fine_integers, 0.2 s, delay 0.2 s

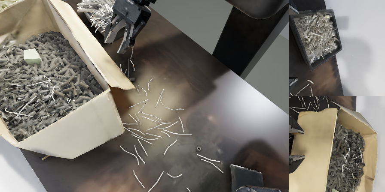R 247 -171 146, 68 5 -73, 8 -100 0, 43. L 359 335 142, 79 -22 -58, -28 -96 -2, 107. Camera 458 180 620, -31 -34 -89, -75 67 0
24686,-17135,14575,-28938,-1207,-11468,4324,35946,33546,14202,26682,-3924,13811,10660

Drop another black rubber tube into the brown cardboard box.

21479,-17159,5803,-29464,1863,-11830,4426,35946,33546,14201,26682,-3924,13811,10660
